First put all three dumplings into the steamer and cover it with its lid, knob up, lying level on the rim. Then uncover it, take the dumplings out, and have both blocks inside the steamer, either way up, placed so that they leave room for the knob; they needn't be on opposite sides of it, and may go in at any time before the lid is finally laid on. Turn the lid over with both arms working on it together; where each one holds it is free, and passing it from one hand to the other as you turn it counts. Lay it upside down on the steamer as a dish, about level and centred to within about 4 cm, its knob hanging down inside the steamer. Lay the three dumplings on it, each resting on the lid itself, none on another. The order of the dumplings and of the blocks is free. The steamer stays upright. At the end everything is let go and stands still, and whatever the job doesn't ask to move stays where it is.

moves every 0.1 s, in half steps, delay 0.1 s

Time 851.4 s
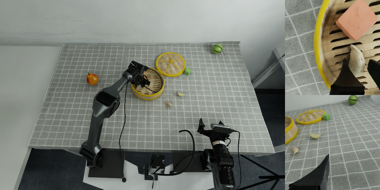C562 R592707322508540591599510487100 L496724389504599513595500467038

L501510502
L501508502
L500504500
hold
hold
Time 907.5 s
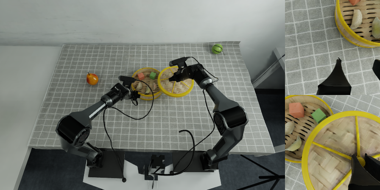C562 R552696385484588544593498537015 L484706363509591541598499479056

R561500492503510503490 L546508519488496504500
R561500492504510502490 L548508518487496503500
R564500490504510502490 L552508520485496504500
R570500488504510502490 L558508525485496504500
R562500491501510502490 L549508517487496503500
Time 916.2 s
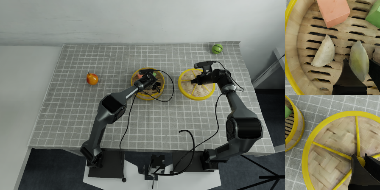C562 R581696380489587547597500523015 L509724386499594534600499505034

L494506505500500503492
L495504504501500502492
L497502503501500502492
L497502503500500500492
L498502501500500500495
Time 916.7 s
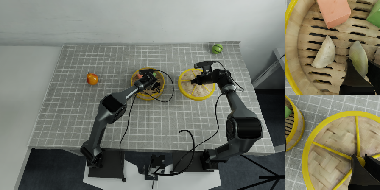C562 R581696380489587547597500523015 L509725386498594534600500505024

L500502500500500500495
L499472493500500500506
L502442486
L499414480
L498390476
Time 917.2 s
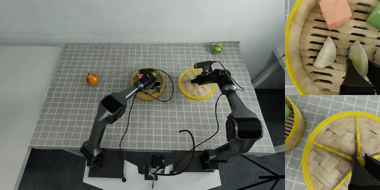C562 R581696380489587547597500523015 L508722386498594535600501506024

L504416479
L508450481
L507478484
L509488485
L510488487
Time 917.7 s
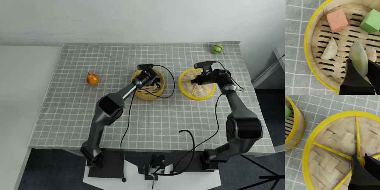C562 R581696380489587547597500523015 L508711385497594535600501507024

L508488488
L507488489
L503490495
L502492499
hold
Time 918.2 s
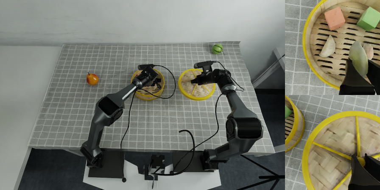C562 R581696380489587547597500523015 L509710383498594534600500506024

hold
hold
hold
L496502470500506500490
L492504439500512500490
L494504438500512500490
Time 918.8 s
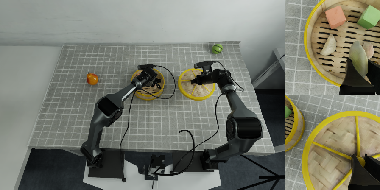C562 R581696380489587547597500523015 L508709381498594534600501504024

L496506437502514499490
L495506433502516499490
L493508424502518499490
L518508429502520499490
L542508438503520500490
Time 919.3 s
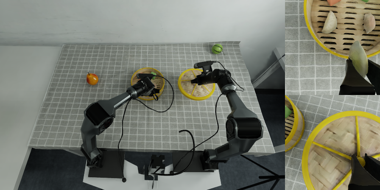C562 R581696380489587547597500523015 L507709365502595533600500493024

L546506458504516499490
L541526459503516500490
L536546458502516499490
L535556457502516499490
L526566469502512499490
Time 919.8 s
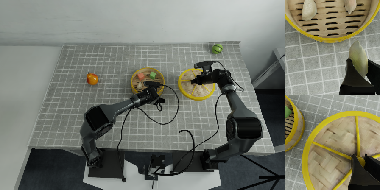C562 R581696380489587547597500523015 L515712354506594533598500480024

L516568482502508499490
L508568491501506502490
L505562493501506502490
L503546495
L502540499
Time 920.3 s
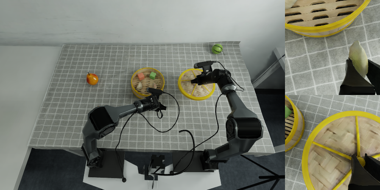C562 R581696380489587547597500523015 L518722350509594533596500473024

L500536500
L498536501
L498536501
L498536501
L498536501
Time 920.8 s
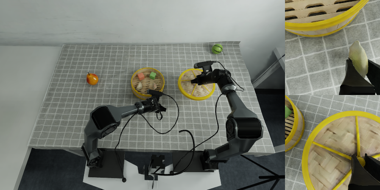C562 R581696380489587547597500523015 L518726350510594533596500473024

L497534503
L496526501498500501520
L496520501498500501520
L496518501498498501513
L496518501
